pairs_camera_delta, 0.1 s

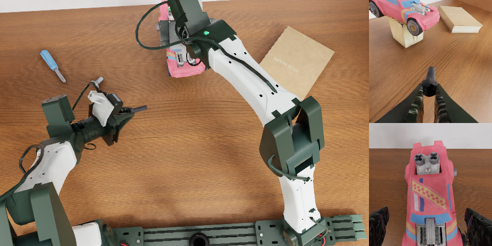R -1 -245 821, -17 -38 91, 98 -9 15, 93. L -151 -26 825, 72 -36 58, 64 67 -37, 18. Camera 886, -1 -33 -94

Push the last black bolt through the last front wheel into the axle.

R: position x=-7 y=-23 z=+17 rotation rx=+6.3 ry=+3.9 rz=-2.9 grip=+1 | L: position x=-15 y=-30 z=-1 rotation rx=+8.4 ry=+8.8 rz=+5.4 grip=-13
